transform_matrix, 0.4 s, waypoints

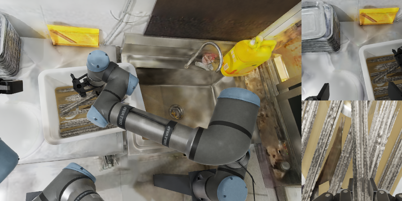R 492 166 38, -1 -1 -100, 89 46 -1, 27. L 375 424 416, 47 0 -88, -1 -100 -1, 88. Camera 146 196 955, 30 -30 -91, -10 -95 28
right matrix: -0.465 0.886 -0.008 0.492 0.886 0.464 -0.010 0.166 -0.005 -0.011 -1.000 0.038; gripper: 0.027
left matrix: 0.883 -0.013 0.469 0.375 -0.016 -1.000 0.004 0.424 0.469 -0.011 -0.883 0.416; gripper: 0.088

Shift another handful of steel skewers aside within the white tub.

right matrix: -0.352 0.936 -0.002 0.502 0.936 0.352 -0.002 0.168 -0.001 -0.002 -1.000 0.072; gripper: 0.000
